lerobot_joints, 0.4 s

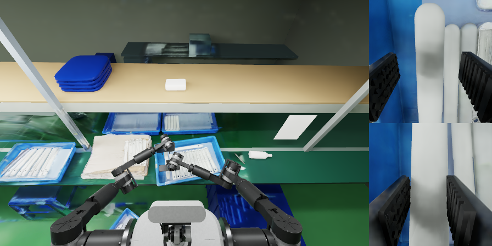R joints -34 103 23 -68 25 82 62, 525 92 108, 45 18 -87, 15 -98 -12, 27. L joints -139 -100 150 -65 -26 94 -66, 648 110 132, 21 3 -98, 15 -99 0, 51. Camera -85 -8 1253, 69 -2 -72, -1 -100 2
{"right_j1.pos": -34.4, "right_j2.pos": 103.1, "right_j3.pos": 22.7, "right_j4.pos": -68.2, "right_j5.pos": 24.8, "right_j6.pos": 81.9, "right_j7.pos": 62.4, "right_grip.pos": 34, "left_j1.pos": -139.5, "left_j2.pos": -99.7, "left_j3.pos": 150.2, "left_j4.pos": -65.0, "left_j5.pos": -26.2, "left_j6.pos": 94.0, "left_j7.pos": -66.4, "left_grip.pos": 63}

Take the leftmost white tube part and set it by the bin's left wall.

{"right_j1.pos": -32.6, "right_j2.pos": 102.9, "right_j3.pos": 23.8, "right_j4.pos": -70.4, "right_j5.pos": 25.8, "right_j6.pos": 84.0, "right_j7.pos": 62.4, "right_grip.pos": 0, "left_j1.pos": -139.5, "left_j2.pos": -99.7, "left_j3.pos": 150.2, "left_j4.pos": -65.0, "left_j5.pos": -26.2, "left_j6.pos": 94.0, "left_j7.pos": -66.4, "left_grip.pos": 63}
